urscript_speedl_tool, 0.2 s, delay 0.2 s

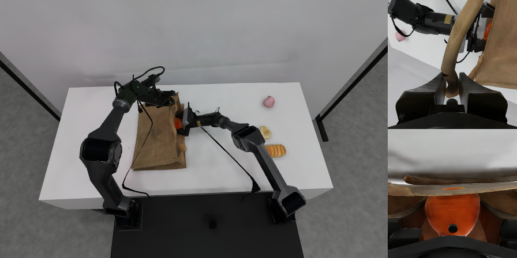R -114 1040 581, -95 32 5, -6 -2 -100, 76. L -111 811 562, 51 80 32, -84 54 -1, 16. Camera 1092, -1 88 47, 100 1 0

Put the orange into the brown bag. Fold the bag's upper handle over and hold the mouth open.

speedl(in_tool([0.003, 0.001, 0.001, 0.00, 0.00, 0.00]), a=5) # right
rq_move(13) # right
speedl(in_tool([0.000, 0.000, 0.000, 0.00, 0.00, 0.00]), a=5) # left
rq_move(232) # left
